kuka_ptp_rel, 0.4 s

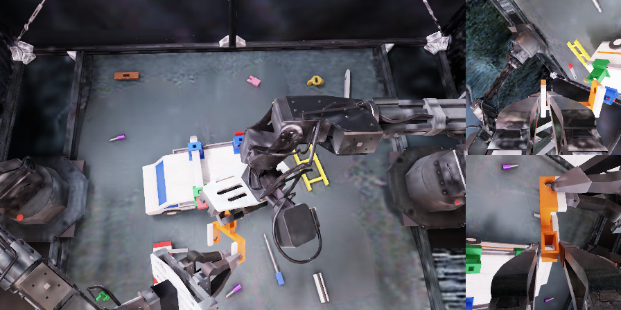R joints 2 12 -18 24 75 -118, -99 28 265, -42 31 -85, -37 80 47, 16. L joints -42 4 15 67 61 40, -163 23 256, 36 -80 -47, 53 59 -61, 6. Camera -188 29 822, 34 -2 -94, -3 -100 1

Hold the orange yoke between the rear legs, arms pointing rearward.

R: PTP_REL {A1 -0.04, A2 0.14, A3 -0.31, A4 0.34, A5 0.30, A6 -0.13}
R: GRIP(30.9)
L: PTP_REL {A1 -0.05, A2 0.05, A3 -0.26, A4 -0.65, A5 0.39, A6 -0.03}
L: GRIP(0.0)
